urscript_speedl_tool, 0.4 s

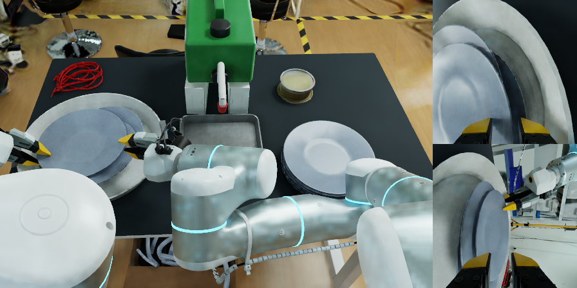R -222 724 580, -88 34 34, -31 -94 13, 25. L -462 793 592, 50 84 21, -76 55 -35, 30. Camera 845, 1 78 63, 100 -1 0

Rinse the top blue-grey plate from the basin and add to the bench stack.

speedl(in_tool([-0.001, -0.001, 0.000, 0.00, 0.02, -0.01]), a=5) # right
rq_move(201) # right
speedl(in_tool([-0.002, 0.001, -0.003, 0.02, -0.01, -0.01]), a=5) # left
rq_move(255) # left
